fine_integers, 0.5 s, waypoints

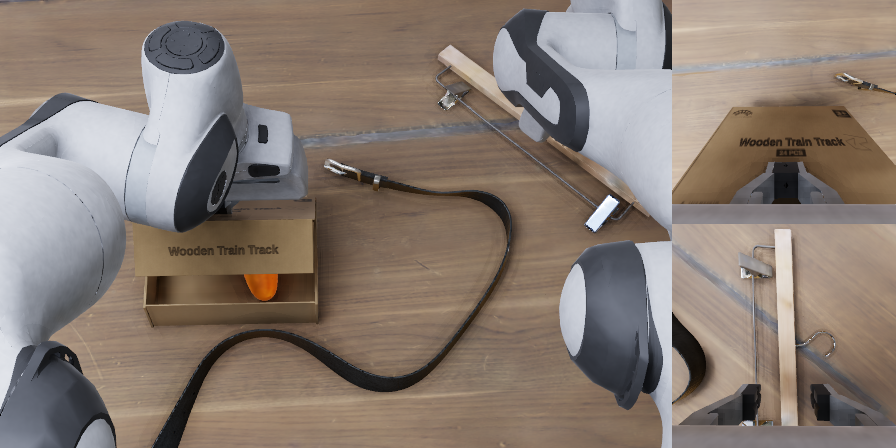R 737 -359 89, -1 -1 -100, 63 -78 0, 43. L 597 84 160, 0 0 -100, -7 -100 0, 0. Camera 41 2 1149, 47 -4 -88, -9 -100 0
73660,-35859,8879,29564,10490,-214,4253,59711,8426,16032,31377,-1087,-16,16

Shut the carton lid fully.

74118,-35770,8951,29525,10747,-112,4623,55355,9112,11553,31365,-928,-29,174
